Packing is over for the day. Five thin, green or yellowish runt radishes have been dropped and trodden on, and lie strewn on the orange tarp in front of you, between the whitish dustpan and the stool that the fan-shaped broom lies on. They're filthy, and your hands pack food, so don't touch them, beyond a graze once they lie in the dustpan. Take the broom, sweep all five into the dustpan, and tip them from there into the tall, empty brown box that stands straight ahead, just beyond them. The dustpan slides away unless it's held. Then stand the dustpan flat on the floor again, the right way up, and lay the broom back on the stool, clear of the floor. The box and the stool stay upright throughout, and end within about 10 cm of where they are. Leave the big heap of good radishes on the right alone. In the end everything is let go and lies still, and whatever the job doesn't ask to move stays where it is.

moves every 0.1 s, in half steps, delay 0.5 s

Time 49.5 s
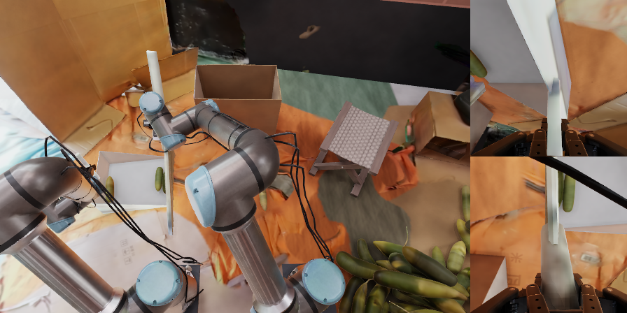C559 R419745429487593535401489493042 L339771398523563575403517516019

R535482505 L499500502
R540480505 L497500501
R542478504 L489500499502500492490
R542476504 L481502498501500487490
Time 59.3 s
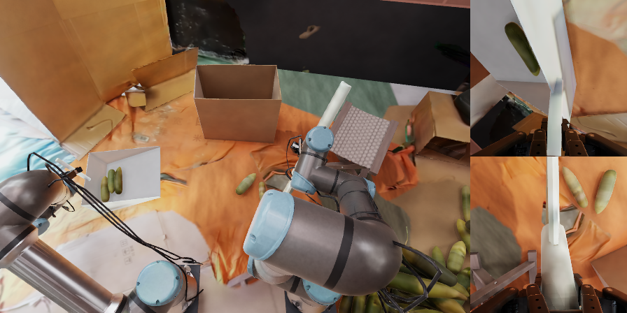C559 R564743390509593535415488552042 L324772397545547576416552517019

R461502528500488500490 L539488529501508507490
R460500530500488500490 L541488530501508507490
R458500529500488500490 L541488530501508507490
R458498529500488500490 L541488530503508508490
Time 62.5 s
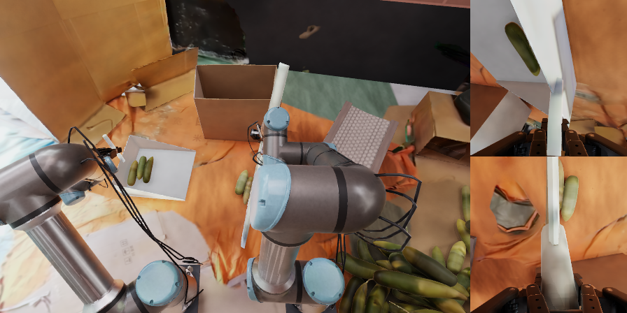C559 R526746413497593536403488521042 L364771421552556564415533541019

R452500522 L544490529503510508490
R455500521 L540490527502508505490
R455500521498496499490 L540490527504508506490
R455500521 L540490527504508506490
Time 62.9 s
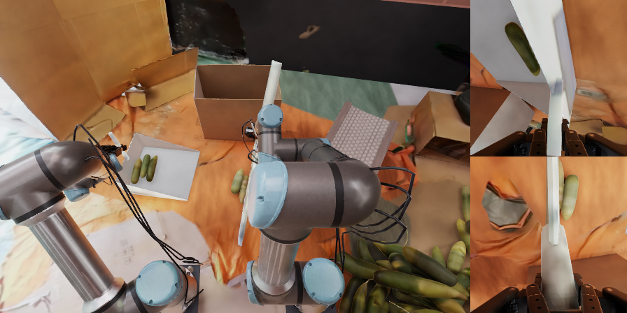C559 R521746415496593537403488519042 L369771424553557563415531544019

R455500521498496499490 L542490528504508506490
R455500521 L542490528503508508490
R453500520 L539492520502508510490
R453500520 L537494515503506512490
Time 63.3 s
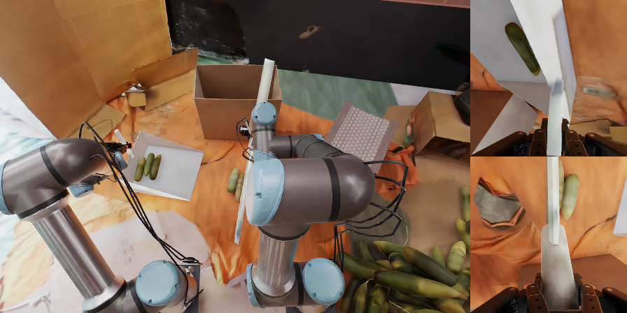C559 R515746418495593536402488517042 L374771427554559561416529547019

R453500520500498500490 L534494511505504513490
R453500520 L532496508507504514490
R453500520 L526496505505502513490
R453500520 L518494504504502511490
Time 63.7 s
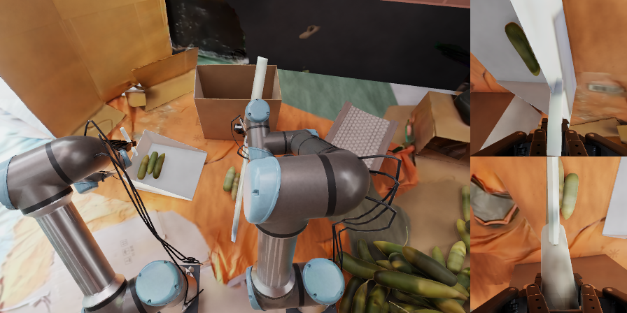C559 R510746420495593536402489516042 L379771430554559559417527549019

R453500520 L514494502503500508490
R453500520 L510492502504500506490
R451500520 L507492503
R451500520500502500490 L505492502
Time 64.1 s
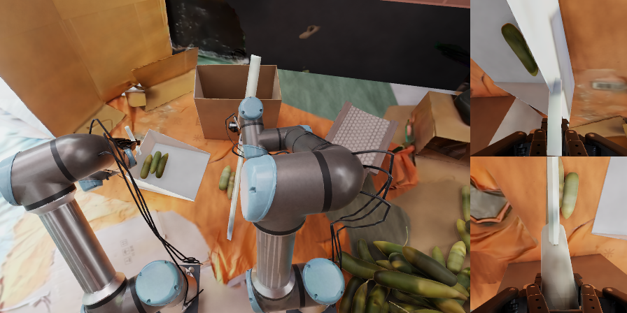C559 R505746423495593536402489515042 L383772431553562559417522551019

R452500518 L503492503
R452502518 L501492503
R452502518500504500490 L501492503
R452502518500506500490 L501492503
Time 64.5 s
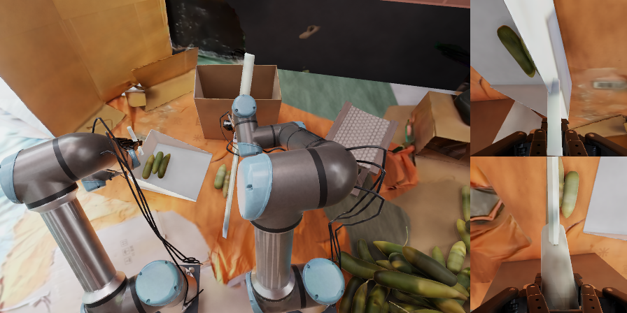C559 R499746425494593536402489515042 L384772431551563559417519552019

R450500517500506500490 L499494502
R450500517500506500490 L500496500
R451500515500508500490
R451500515500508500490
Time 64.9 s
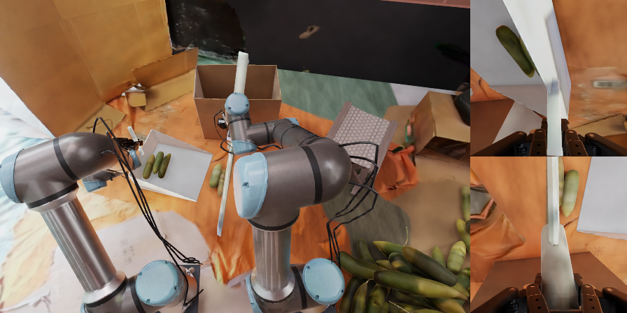C559 R494746427495593536402489515042 L385772431550563559416518552019

R451500515500510500490
R451500515500510500490
R451500515500510500490
R450498512500512500490
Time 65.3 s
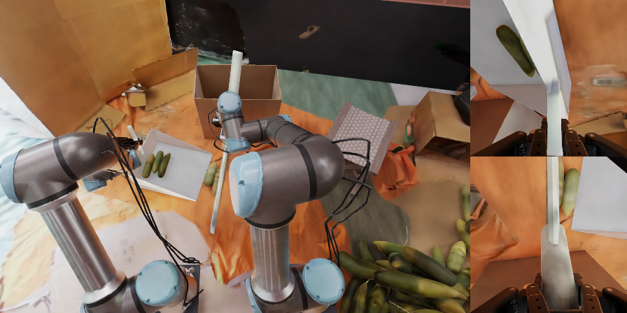C559 R488747429495593536402488517042 L385771431550563560416517552019

R450498512500512500490
R451496511500512500490
R451494511500512500490
R451494511500510500490
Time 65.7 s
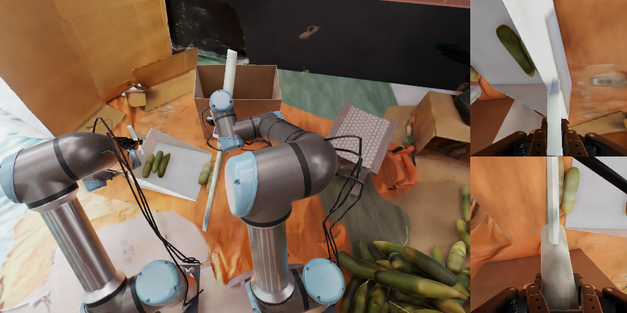C559 R483747431497593536403488521042 L385771431550563560416517552019

R450492512500508500490
R460492510500506500490
R468490507
R490486502
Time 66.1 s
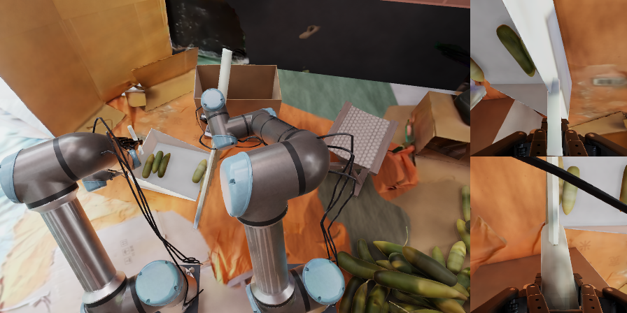C559 R477746432499593536404488526042 L385771431550563560416517552019

R508484497
R522480495
R525480494
R531480490 L495502502499500497490
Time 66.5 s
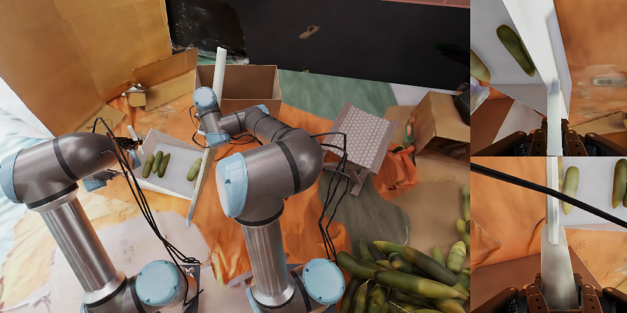C559 R472745434500593536405488529042 L385771431550563560416517552019

R534480489 L489502504499500493490
R536478488 L485502504496500489490
R537478486 L481500507497500488490
R535476481 L474498508496500480490
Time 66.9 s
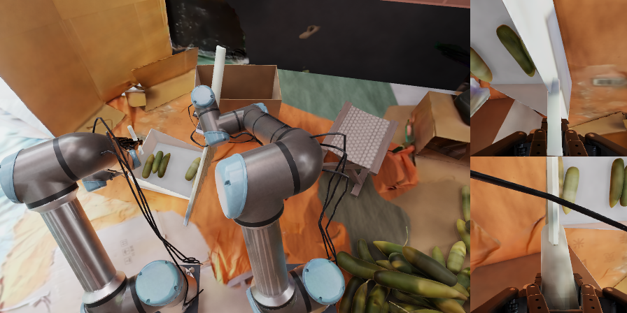C559 R472744434500593537405488530042 L385771431550563560416517552019

R532474477 L467500509494500475490
R528472473 L462500511494500471490
R527472470 L457500513493500468490
R523472469 L455504512491500467490
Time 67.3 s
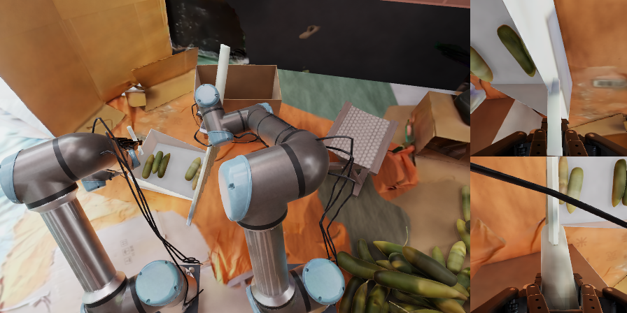C559 R476741433500593537405488530042 L384772431551562559417519552019

R522472466 L455506512491500467490
R522472466 L455506512491500467490
R519474467 L457508511491500467490
R515480476 L468506507494500475490
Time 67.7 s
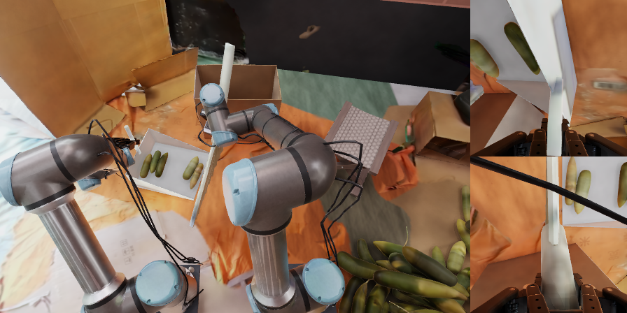C559 R480738430500593537405488530042 L381772432557559558419528552019

R513482477 L471508506493500477490
R511484481 L473508505495500478490
R511484481 L473510505495500478490
R511484481 L473510505494498480490
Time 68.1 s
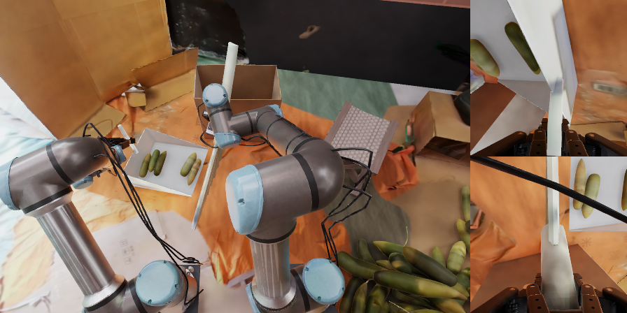C559 R482735426500593537405488530042 L376773434565552556424540551019

R510486483 L475510506494498480490
R509488484 L476510504493498481490
R508490486 L479510503494500484490
R505492489 L480510504494500484490
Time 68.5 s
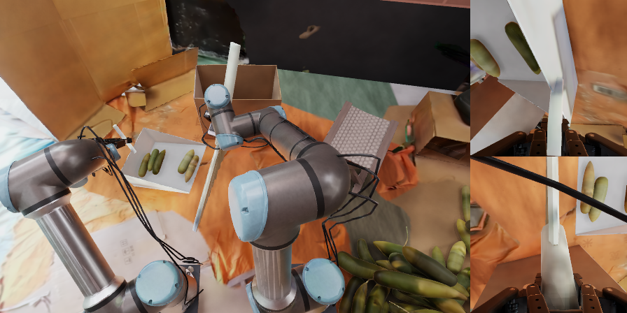C559 R484733424500593537405488530042 L372773435570547554428549550020

R504494491 L483510503495500487490
R502496495 L485510504495500487490
R502496496 L486510502497500488490
L488508501496500489490
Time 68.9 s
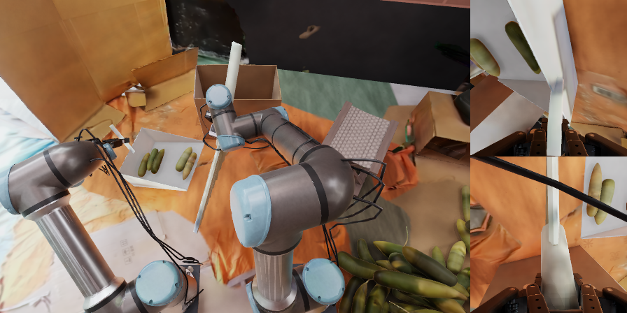C559 R485731422500593537405488530042 L369774436573542554432556548020

L490508502498500490490
L491508500497500492490
L491508500497500492490
R501500498 L493508501497500492490
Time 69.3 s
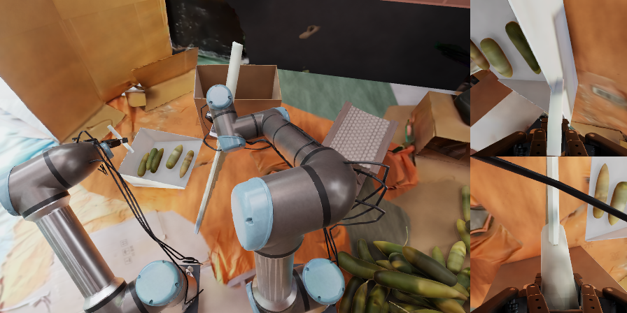C559 R486730420500593537405488530042 L367775436576539553436560547020

L493508501497500492490
L493508501496500494490
L493508501496500494490
L493506501496500494490
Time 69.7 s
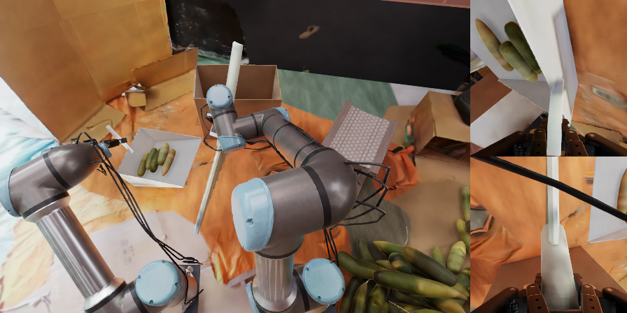C559 R486730420500593536405488530042 L365776437577536552438563547020

R500500500 L493508501496500494490
R500498500 L494506499496500494490
L496506500
L496506500498500495490
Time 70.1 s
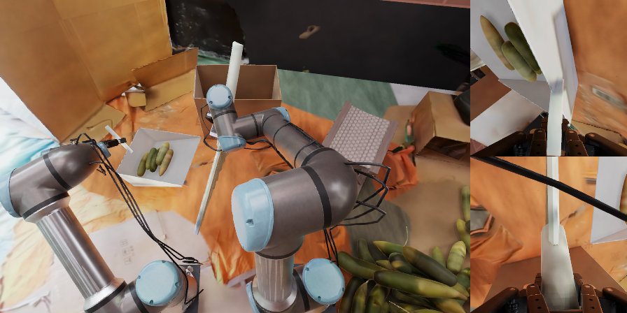C559 R486730420500593536405488530042 L364776437578534552440565547020

L496506500498500495490
L496506500
L498504499
L498504499
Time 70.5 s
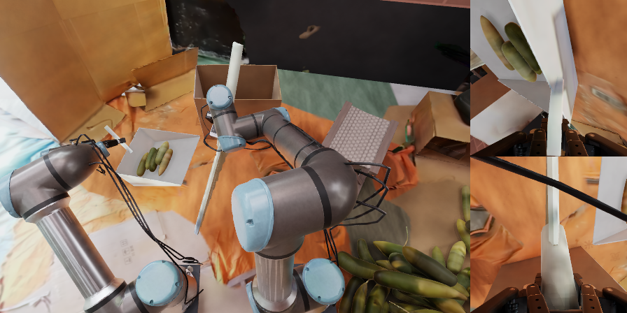C559 R486730420500593536405488530042 L364777437579533552442567546020

L498504499
hold
hold
hold
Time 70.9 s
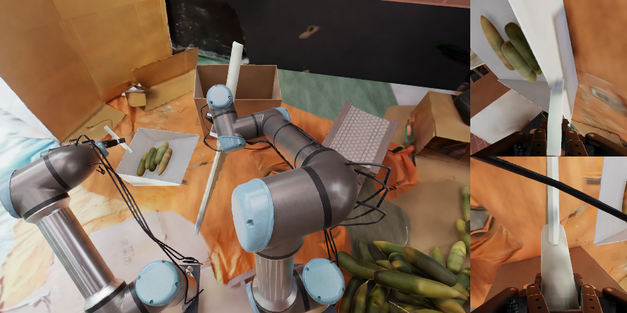C559 R486730420500593536405488530042 L363777437579532552443568546020

hold
hold
hold
hold
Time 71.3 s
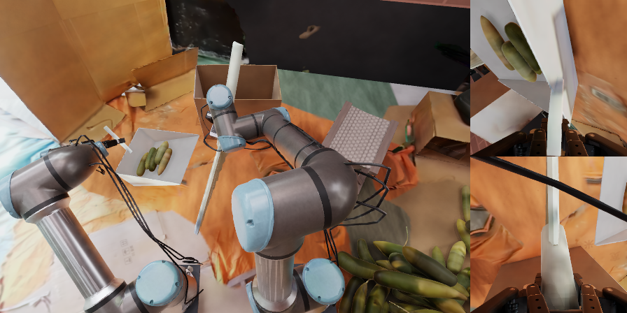C559 R486730420500593536405488530042 L363777437580532552443568546020

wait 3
R508502502497500501490
R527510508493498501490
R557518515487496505490
R594528521478494510490
R633538526471492515490
R668542526467490524490
R700542525465490533490
R725536522467490544490
R747524514472492556490
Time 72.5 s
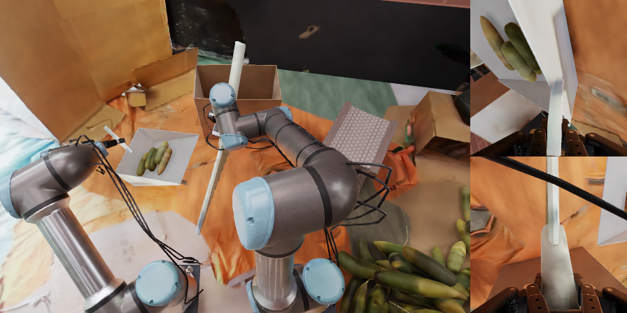C559 R489730421499594534405488530042 L363777438580532552443569546020

R762508508481496566490
R703500503488498554490
R712484498499504559490
R723466494513510563490
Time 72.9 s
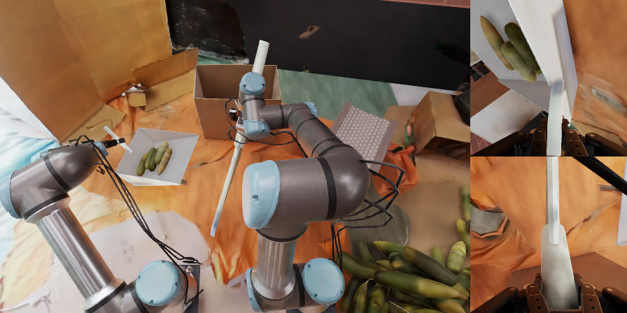C559 R508735424490597521405484528042 L363777438580532552443569546020

R753450490524516568490
R705454490523516555490
R724442486534522555490
R737430481543530550490
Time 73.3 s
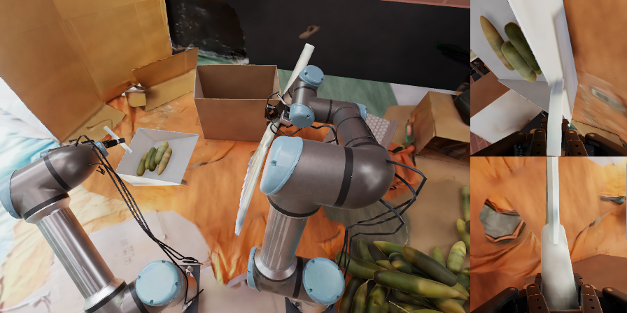C559 R537737426467594511410465528042 L363777438580532552443569546020

R690442484537526539490
R714432475544532538490
R727426465549538533490
R747418455555544529490
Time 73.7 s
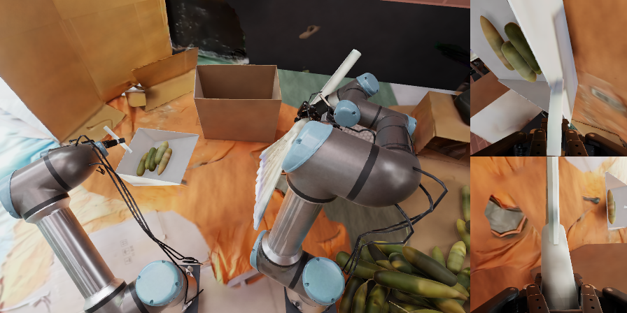C559 R563732425445582518424442529042 L363777438580532552443569546020

R696436462543536522490
R692436456543536517490
R676444453538534513490
R660448452535532510490
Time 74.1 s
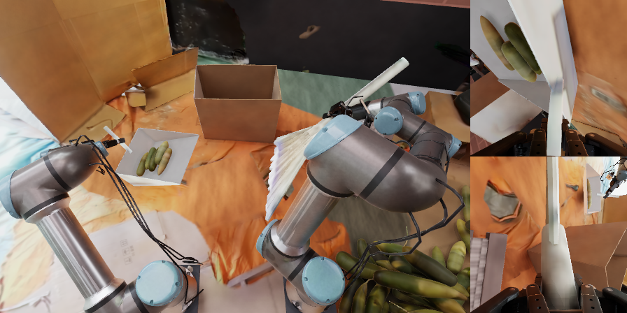C559 R588725423435566537439425526042 L363777438580532552443569546020

R628460460528528506490
R588474472520520505490
R552484482512512503490
R527494490505506502490
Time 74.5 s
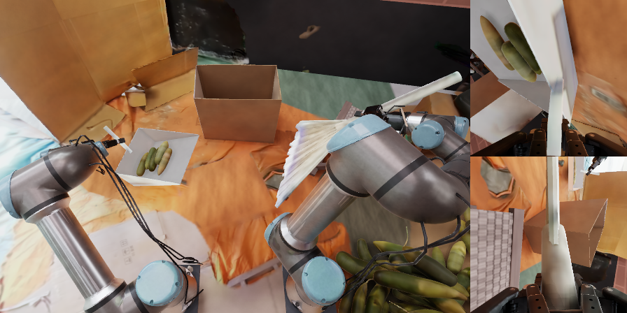C559 R614716418436550559451415519042 L363777438580532552443569546020

R513498495
R505500498
hold
hold
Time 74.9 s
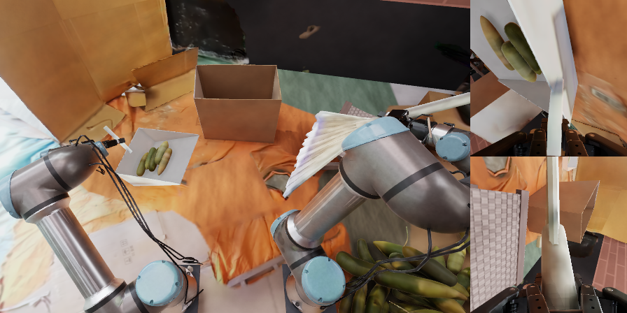C559 R630711413442540571455412513042 L363777438580532552443569546020

hold
hold
hold
hold
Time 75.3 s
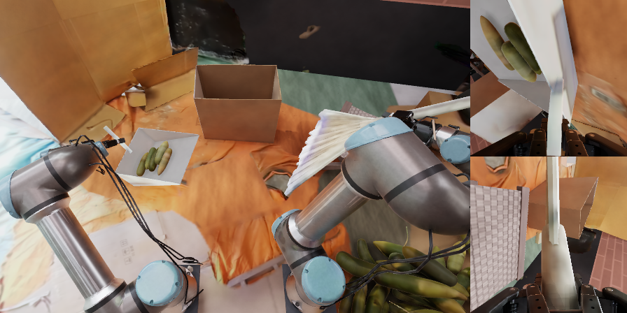C559 R632710412443538573456411513042 L363777438580532552443569546020

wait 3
R509506504501500503490 L511498496501500507490
R518512508504502506490 L519492493502500514490
R527518512507502510490 L528488491505500522490
R535520514508502512490 L535484490507500527490
R540522514508502512490 L540482490507500532490
R538522513508502512490 L540482490507498532490
R540522514508502512490 L541484488507498532490
R540522514508502512490 L541486488507498532490
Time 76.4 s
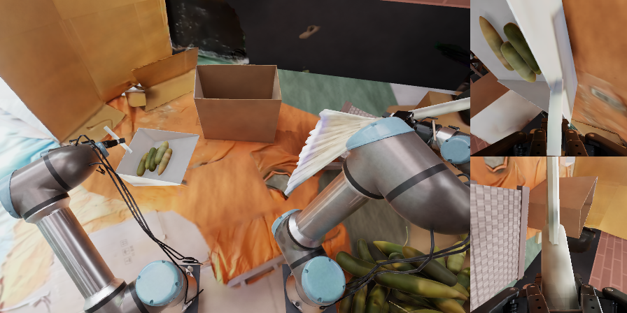C559 R633711413443537573458410513042 L363777437579533552442567546019

R540522514507502514490 L543486489507500532490
R540522514508502512490 L541488488507500532490
R540522514507502514490 L541488488507500532490
R540524514507502514490 L541490488507500532490
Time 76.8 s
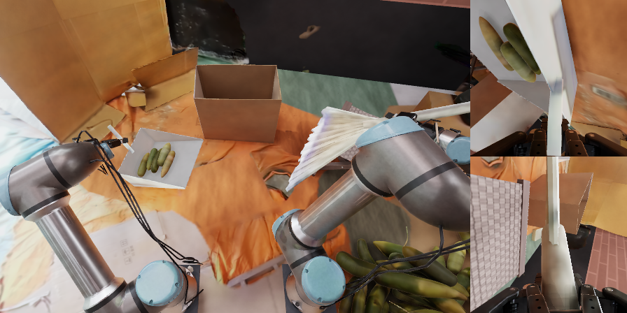C559 R637714414442532575462408510042 L368775436574541553434558548019

R539524516507502514490 L541490488507500532490
R541524516507502514490 L541490488507500532490
R542524515508502512490 L534482489505498527490
R542524515508502512490 L526476492504498520490
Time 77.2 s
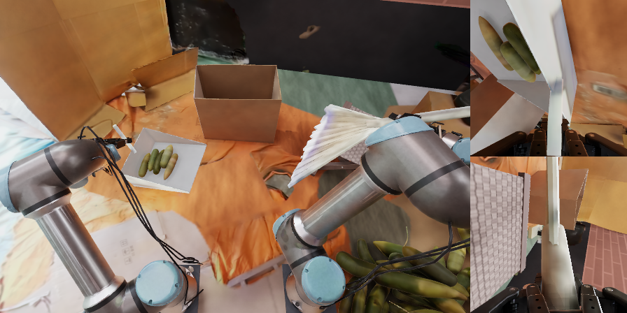C559 R642717416441527576467406507042 L373773435568548555427546550019

R542524515509502513490 L520468496504498515490
R542524515509502515490 L516460499504500511490
R542524515509502515490 L513452500503500508490
R542524515507502514490 L514450498
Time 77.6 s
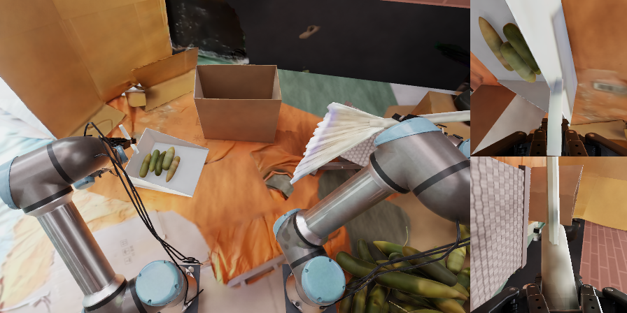C559 R646719418440521577473404505042 L378772433561555556422535552019

R542524515507502514490 L514448498
R542524515507502514490 L515448496
R542524515507502514490 L518448495502498501490
R542524515507502514490 L521448492
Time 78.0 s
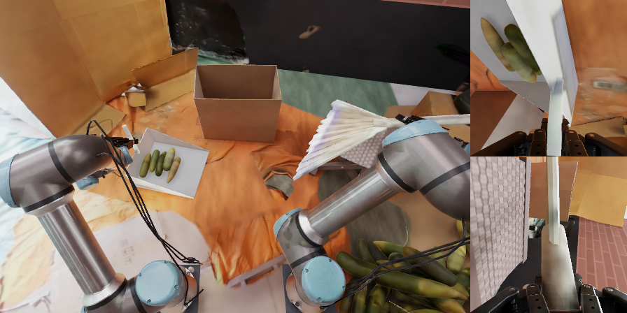C559 R651722420439515578478402502042 L380770432557559557419528551019

R542524515507502514490 L526450492
R538524513508502512490 L526452492502496501490
R538524513508502512490 L526452492
R538524513508502512490 L528452491
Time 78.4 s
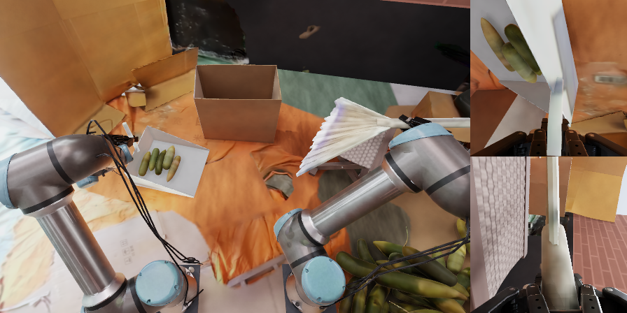C559 R656725422439509579484401499042 L382765432556560558418527551019

R540524514507502514490 L528452491
R538522513507502514490 L528454491502498501490
R536524512508502512490 L527452490
R534526511508502512490 L527452490502496501490
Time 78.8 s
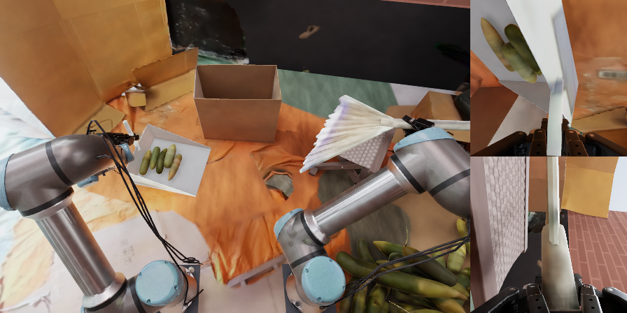C559 R661728423440503580490401496042 L385760430555560558418527550019

R534528511506502511490 L528452491
R533528511507502510490 L527454490
R527532508503502508490 L528454491
R522536506 L528452491502496501490
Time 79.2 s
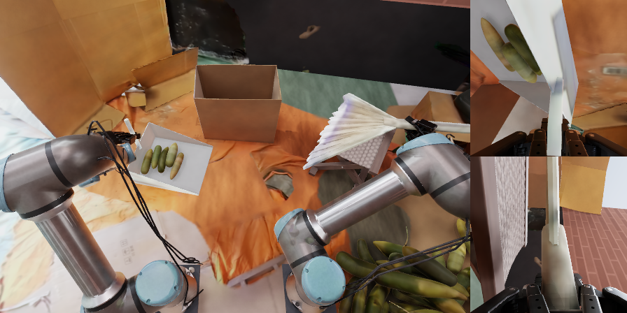C559 R665731425440497580495400493042 L388756429554560559417526550019

R518540504 L528452491
R514540504 L527454490
R512538503 L527454490
R508536502 L529454489502496501490
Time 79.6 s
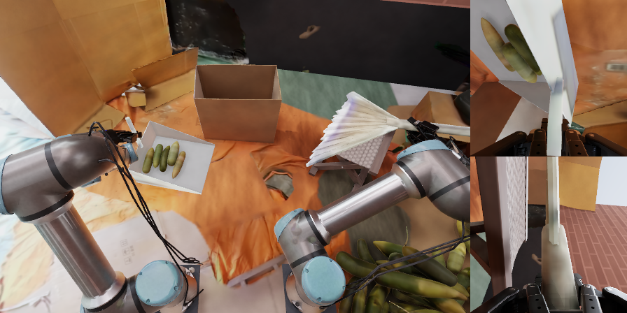C559 R669735427441492580500400491042 L391751428553560560416526548019

R506534501 L529452489
R506530501 L528454491
R504526500 L528452491
R504520500 L528452491502498501490
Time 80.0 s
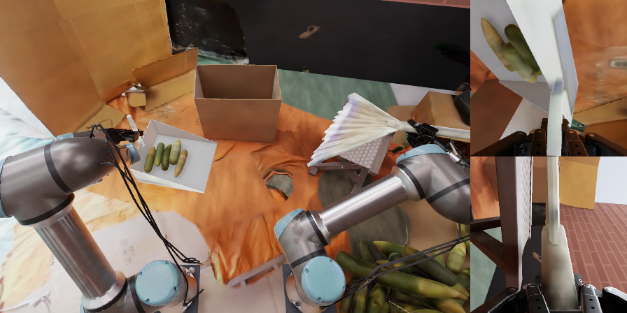C559 R671739428442491581502400490042 L394747426552560560416526547019

R503516499 L529452489
R503514499 L527454488502496501490
R501510498 L527454488
R501506498 L527454488
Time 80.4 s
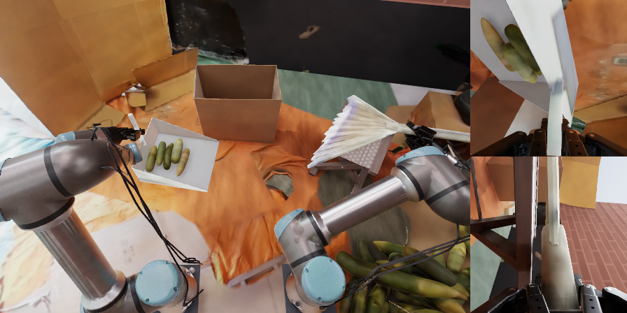C559 R672743428442491581502400490042 L397742425551560561415525546019

R501504498 L529454489
L527454490502496501490
R501502498502500501535 L528454491
R501502498502500501535 L528454491
